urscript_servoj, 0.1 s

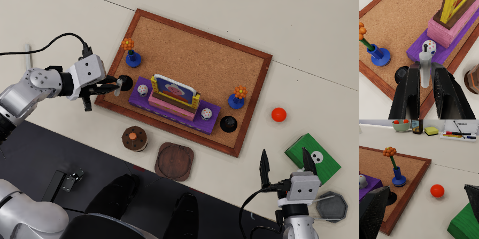R joints 12 -64 -11 -22 62 10 13, 309 -222 149, 89 40 -21, 41 -91 -1, 81. L joints -41 85 -35 -4 -63 28 -38, 321 185 131, 49 -59 -64, -77 -63 0, 11. Camera 147 -46 849, 21 8 -97, 37 -93 0
servoj([0.2038, -1.1169, -0.1945, -0.3844, 1.0796, 0.1826, 0.2244]) # right
rq_move(3) # right
servoj([-0.7112, 1.4845, -0.6065, -0.0779, -1.1040, 0.4956, -0.6714]) # left
rq_move(220) # left

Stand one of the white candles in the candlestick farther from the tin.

rq_move(0) # right
servoj([-0.7165, 1.4917, -0.6085, -0.0974, -1.1078, 0.5276, -0.6691]) # left
rq_move(234) # left
